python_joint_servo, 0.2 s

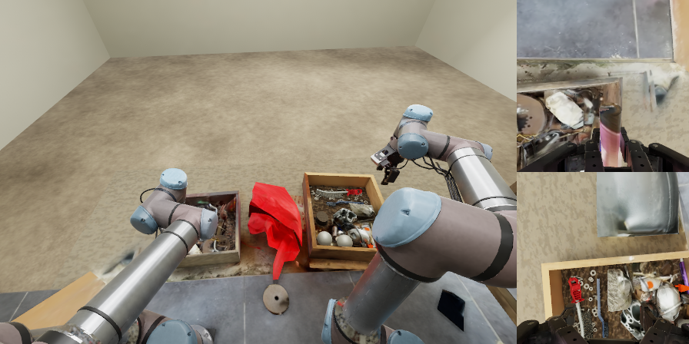R joints 65 -75 87 -102 -90 -106, 595 -427 234, 1 1 -100, -99 13 0, 82. L joints 77 -105 128 -106 -74 -15, 359 430 154, -4 29 -95, -2 96 30, 27. Camera -47 60 922, 69 4 -72, 4 -100 -2
right.servo_j([1.137, -1.309, 1.513, -1.775, -1.576, -1.855])
right.gripper.move(0.082)
left.servo_j([1.336, -1.829, 2.240, -1.859, -1.286, -0.264])
left.gripper.move(0.027)

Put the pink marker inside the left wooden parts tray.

left.servo_j([1.168, -1.845, 2.359, -2.221, -1.307, -0.436])
left.gripper.move(0.000)
